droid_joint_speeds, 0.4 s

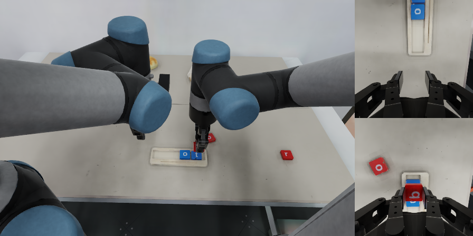R joints -164 -93 134 -131 -90 106, 322 -20 72, 0 0 -100, -100 0 0, 29. L joints -221 -107 137 -121 -89 50, 333 145 114, 2 0 -100, -100 1 -2, 38. Camera -116 41 593, 72 1 -70, 2 -100 1

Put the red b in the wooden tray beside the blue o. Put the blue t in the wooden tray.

[0.48, 0.45, -0.32, -0.13, -0.01, 0.49, 0.99, 0.76, -0.13, -0.07, 0.24, -0.04, 0.74, 0.00]
